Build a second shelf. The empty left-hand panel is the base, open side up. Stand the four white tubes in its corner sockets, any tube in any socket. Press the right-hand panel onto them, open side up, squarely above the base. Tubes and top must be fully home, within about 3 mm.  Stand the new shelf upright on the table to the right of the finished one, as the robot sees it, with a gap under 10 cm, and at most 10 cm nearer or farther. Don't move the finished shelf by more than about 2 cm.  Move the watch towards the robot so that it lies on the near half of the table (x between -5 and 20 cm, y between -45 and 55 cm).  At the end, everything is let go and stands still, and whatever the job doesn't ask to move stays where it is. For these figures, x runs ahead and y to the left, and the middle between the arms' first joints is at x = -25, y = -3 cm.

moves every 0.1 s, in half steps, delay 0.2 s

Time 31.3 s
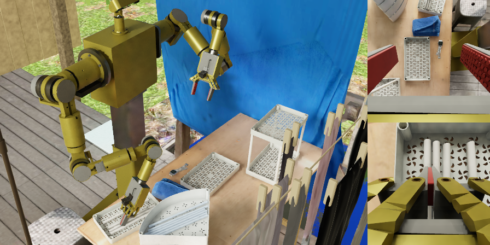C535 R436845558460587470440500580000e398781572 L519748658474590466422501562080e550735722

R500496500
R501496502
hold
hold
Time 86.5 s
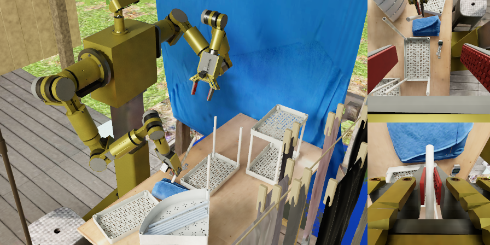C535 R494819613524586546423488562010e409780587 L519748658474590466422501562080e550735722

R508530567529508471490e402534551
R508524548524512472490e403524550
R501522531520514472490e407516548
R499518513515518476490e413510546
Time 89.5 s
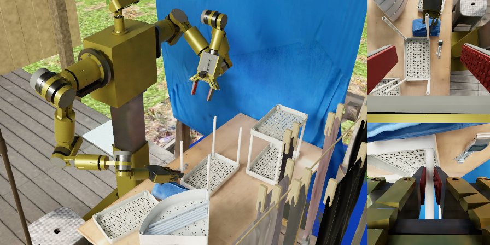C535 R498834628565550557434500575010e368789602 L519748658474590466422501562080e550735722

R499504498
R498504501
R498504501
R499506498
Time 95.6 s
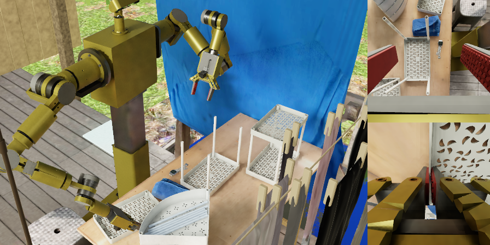C535 R455847557550578537441500581002e352729525 L519748658474590466422501562080e550735722

hold
R504454502
R506406506
R527400511500496500498
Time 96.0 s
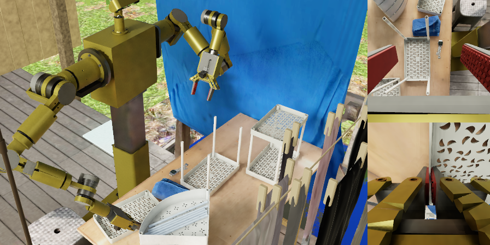C535 R455841559550578537440500580002e352726524 L519748658474590466422501562080e550735722

R545412521498492501498
R562412528499492498498
R566414531499490498498
R567414532500490500498
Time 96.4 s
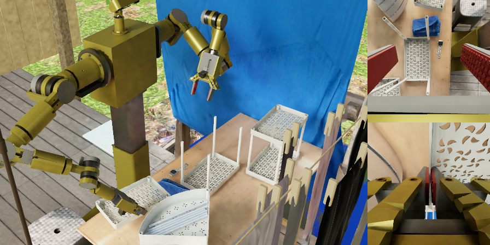C535 R465821563547579539436500577002e355721522 L519748658474590466422501562080e550735722

R568412534501492497498
R568412534501492497498
R567416535502490499498
R569412536501490497498
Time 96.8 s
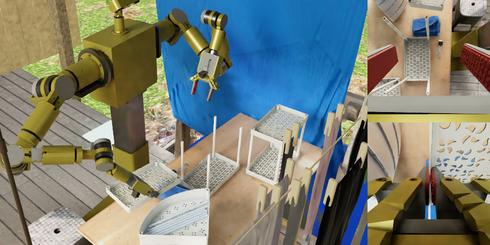C535 R476806570544579542431500572002e363724521 L519748658474590466422501562080e550735722

R569412536501492497498
R569412536501490497498
R567414535499490498498
R567412535500492500498
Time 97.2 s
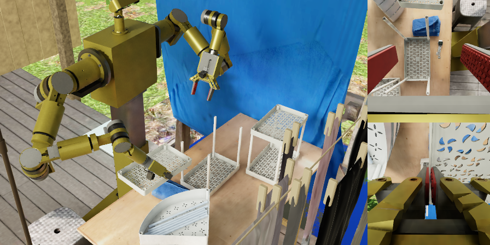C535 R490787577541579546425500567002e380725521 L519748658474590466422501562080e550735722

R567414535502492499498
R538450521
R512486507
hold
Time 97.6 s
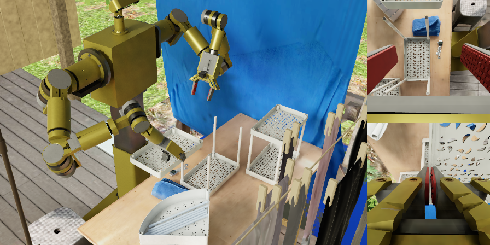C535 R502772584539578548422501562002e395723522 L519748658474590466422501562080e550735722

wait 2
R509500503e509502503
R534502511e532510512
R564506527502502499498e560522525
R590508546503502498498e582528539
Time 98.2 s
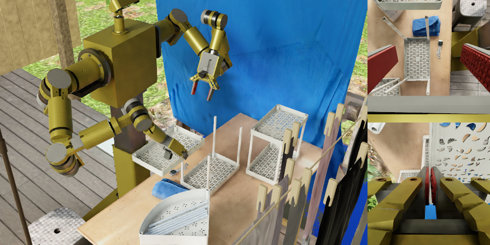C535 R507773585539578548422500563002e404724526 L519748658474590466422501562080e550735722

R606510566505500497498e601530555
R612510582e610528571
R611508602e616520588
R602506617e610512597
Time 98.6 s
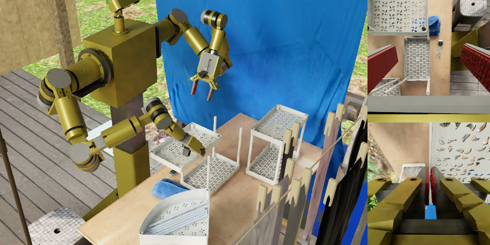C535 R527775596541577549423500564002e420728536 L519748658474590466422501562080e550735722

R588504622501498502498e599504602
R570504617499498503498e585496599
R552498607497496502498e567492590
R533498586e548490572
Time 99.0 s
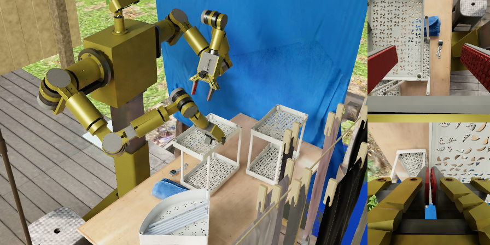C535 R548777623539578549422500563002e441730556 L519748658474590466422501562080e550735722

R517496551e524494539
R506498520e510498515
R501500504
hold
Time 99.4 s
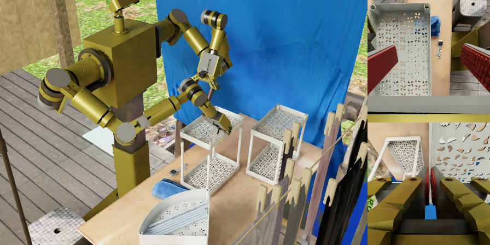C535 R551777632538578549421500562002e448729565 L519748658474590466422501562080e550735722

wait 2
R501508497
R499516496501498502498
R498516497
R498514497
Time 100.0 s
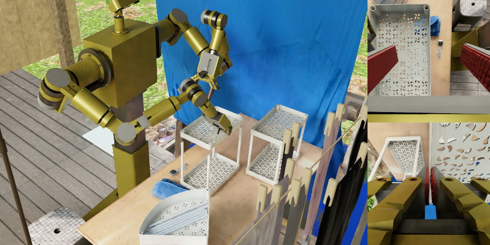C535 R551778632538579549421500561002e448730565 L519748658474590466422501562080e550735722

R499514498
R499514498
R499510498
R499510498e496516505
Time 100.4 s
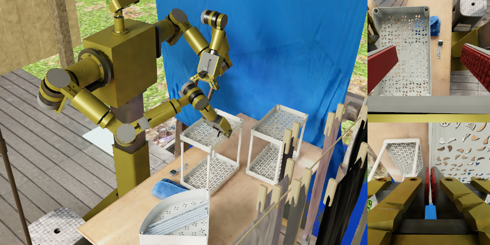C535 R551781632537578550421499561002e447731566 L519748658474590466422501562080e550735722

R497510499e497518507
R498510501
R500508500
R500508500
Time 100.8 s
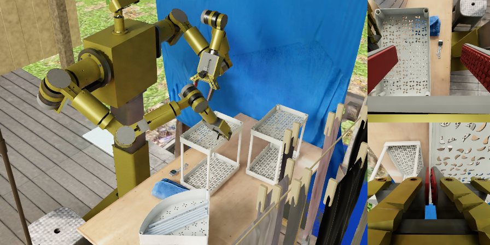C535 R550783631537579549421499561002e447733566 L519748658474590466422501562080e550735722

R498506501
R498504501
R500504500
R500506500
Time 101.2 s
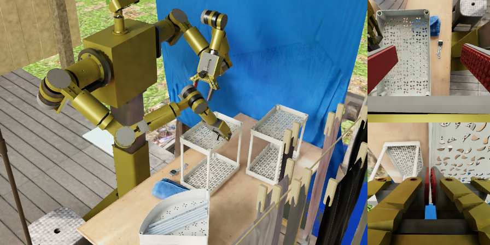C535 R550784631538578550421499561002e447734566 L519748658474590466422501562080e550735722

R499506498
R497506499
R498506501
R500504500
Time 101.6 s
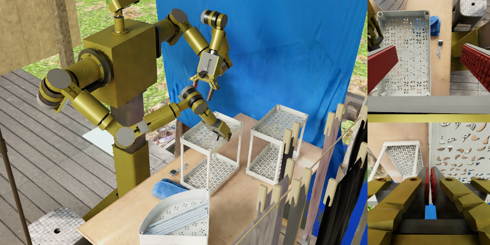C535 R550785632538578550421499562002e446735566 L519748658474590466422501562080e550735722

R499504498
R500506500
R500506500
R498506501
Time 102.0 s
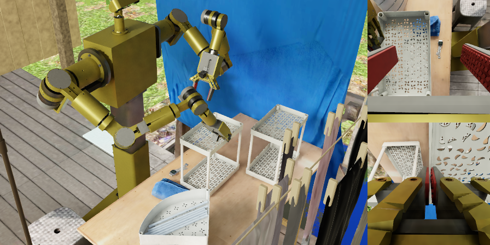C535 R551786632538578550421499561002e446735566 L519748658474590466422501562080e550735722

R498504501
hold
hold
hold
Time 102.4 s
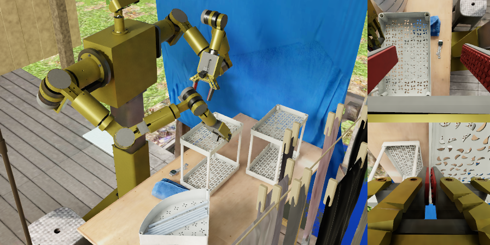C535 R551786632538578550421499561002e446736567 L519748658474590466422501562080e550735722

hold
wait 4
R499498498
R500494500
R500492500
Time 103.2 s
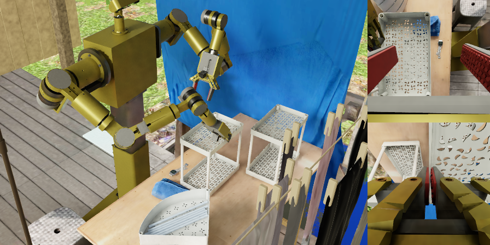C535 R550786632538578550421499561002e446736567 L519748658474590466422501562080e550735722

R500490500
R500464500
R500440500
R503432501
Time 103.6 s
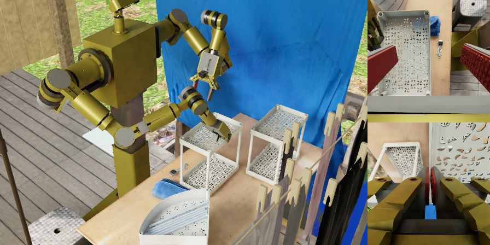C535 R549784631537579549421499561002e447733566 L519748658474590466422501562080e550735722

R503432501
R503460501
R503488501
hold
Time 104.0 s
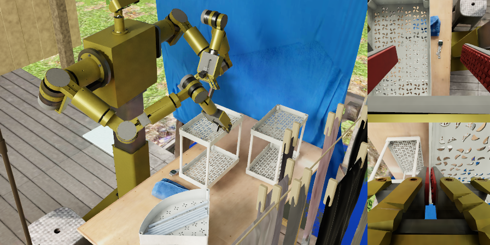C535 R550771631537579549421500561002e449727566 L519748658474590466422501562080e550735722

hold
hold
hold
R502494441499502503498e492480474
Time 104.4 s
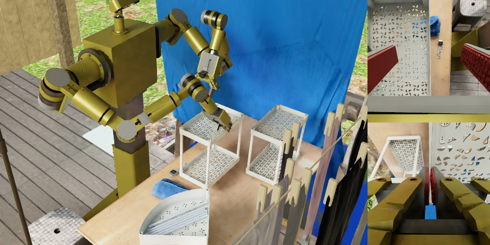C535 R550771631537579549421499561002e448725564 L519748658474590466422501562080e550735722

R503468332498506501498e470442426
R505452312501508497498e463436419
R505470403502506499498e481466460
R502492477
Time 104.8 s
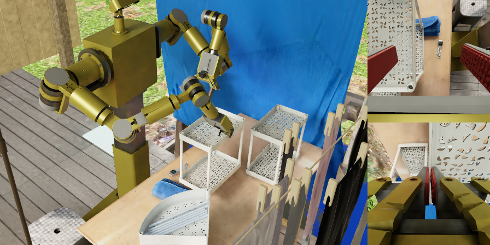C535 R551765604539579548423499563002e446719557 L519748658474590466422501562080e550735722

hold
hold
hold
hold
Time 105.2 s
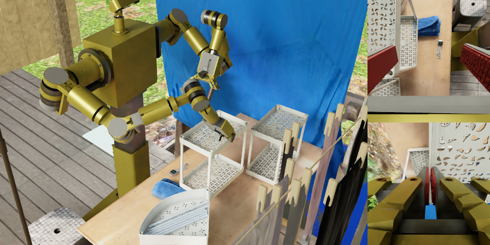C535 R551764603539578548423499564002e444716554 L519748658474590466422501562080e550735722

R509504496500504500498e501500502
R529516486502510499498e506496508
R548528471503516501498e513492516
R561540455501522502498e518486524
R566546444501526502498e521484527
R558552435500526500498e518484527
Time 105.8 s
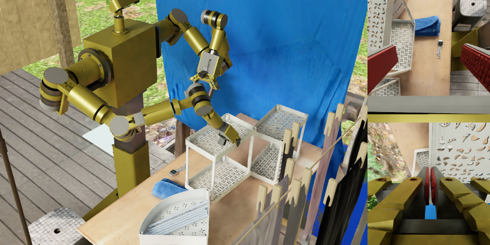C535 R561770597545577545431498573002e446715557 L519748658474590466422501562080e550735722

R546546438497524499498e514486522
R532540443497520502498e514486522
R517524465498512501498e511490517
R506506491e502498503
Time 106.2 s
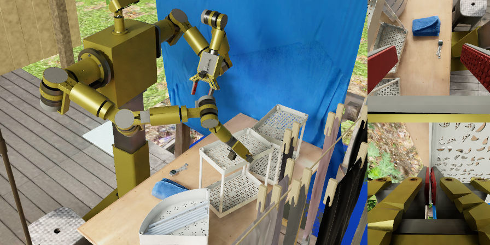C535 R571780583551579535445499584002e449712561 L519748658474590466422501562080e550735722

hold
hold
hold
hold
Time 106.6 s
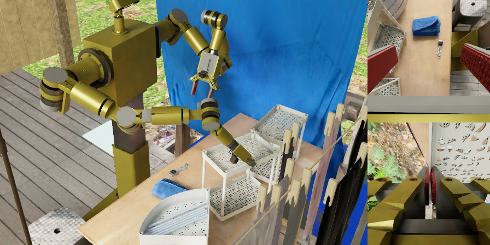C535 R572780582552578534447499585002e450711563 L519748658474590466422501562080e550735722

hold
R499508498
R499514498
R500514500
R500514500500498500498
R500516500
R500518500
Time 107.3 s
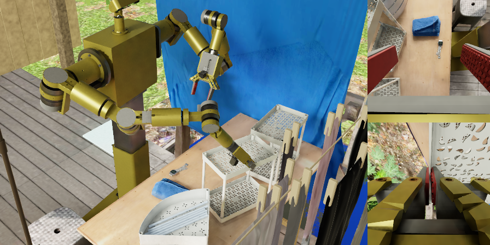C535 R572784581552579533446500584002e450712563 L519748658474590466422501562080e550735722

R500518500
R500518500
R498510501500500500528
R498504501498500501528
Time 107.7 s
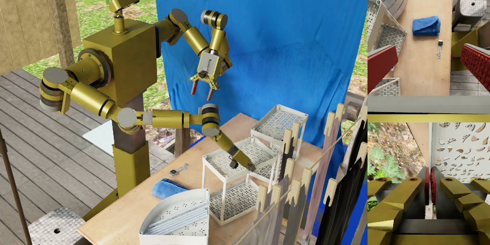C535 R573786581553578534447499585002e451713564 L519748658474590466422501562080e550735722

R500502500498500501523
R500500500500500500507
hold
hold
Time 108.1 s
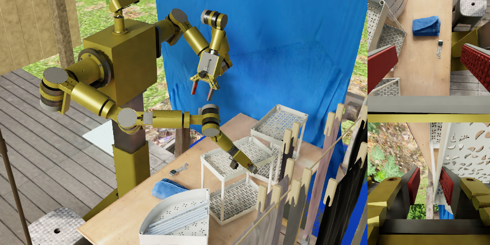C535 R573787582553578534447499585028e451713564 L519748658474590466422501562080e550735722

hold
R499470498
R497438499
R484430501
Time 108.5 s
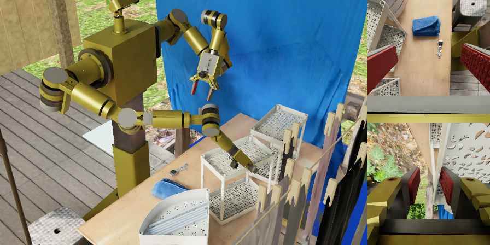C535 R572783582552578534447499585028e449713562 L519748658474590466422501562080e550735722

R468436502
R457444500
R451448499
R470474498e478520474
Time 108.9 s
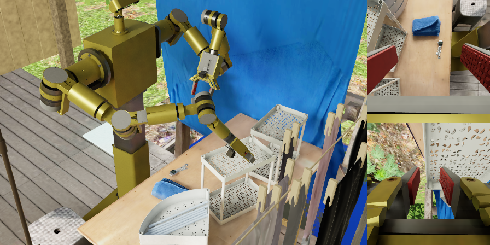C535 R566770583552578534447499585028e446712555 L519748658474590466422501562080e550735722

R492494496e496518498
hold
hold
hold
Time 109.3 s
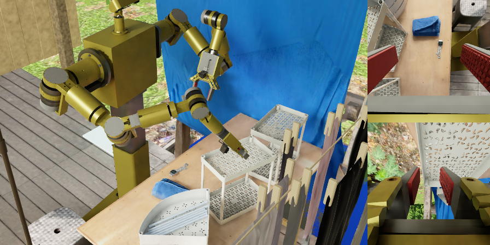C535 R562768582552579533447499585028e442714550 L519748658474590466422501562080e550735722

hold
hold
hold
hold
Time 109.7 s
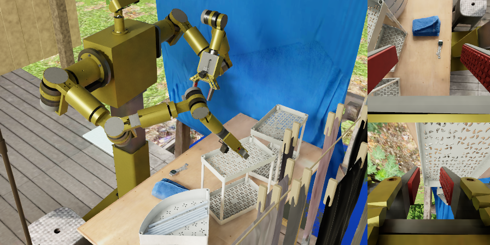C535 R562768582552579533447499585028e442714550 L519748658474590466422501562080e550735722

hold
hold
hold
hold
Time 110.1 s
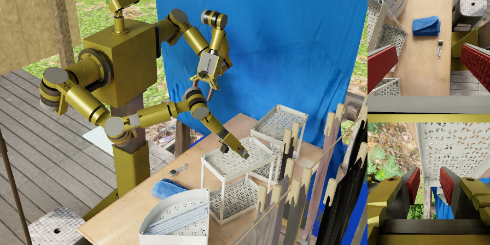C535 R562768582552579533447499585028e442714550 L519748658474590466422501562080e550735722

hold
hold
hold
hold
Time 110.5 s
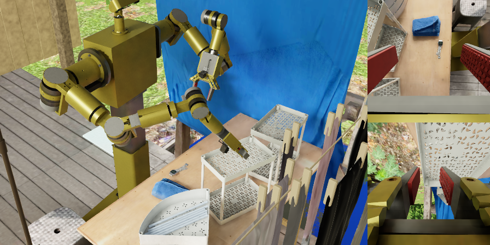C535 R562768582552579533447499585028e442714550 L519748658474590466422501562080e550735722

done
